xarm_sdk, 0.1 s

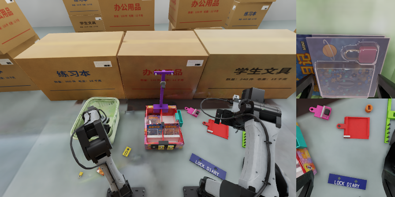R 250 -309 296, 43 -17 -89, -38 -93 0, 98. L 329 384 32, -1 1 -100, -5 -100 -1, 86. Camera -71 69 822, 68 1 -73, -1 -100 -2
right.set_servo_cartesian([250.0, -309.3, 295.9, 179.9, -27.4, -22.1])
right.set_gripper_position(844)
left.set_servo_cartesian([329.3, 383.9, 32.4, -179.4, 0.8, -2.8])
left.set_gripper_position(746)

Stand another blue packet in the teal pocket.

right.set_servo_cartesian([250.2, -309.4, 296.0, 179.9, -27.4, -22.1])
right.set_gripper_position(850)
left.set_servo_cartesian([331.3, 384.6, 33.7, -179.4, 0.5, -2.8])
left.set_gripper_position(745)
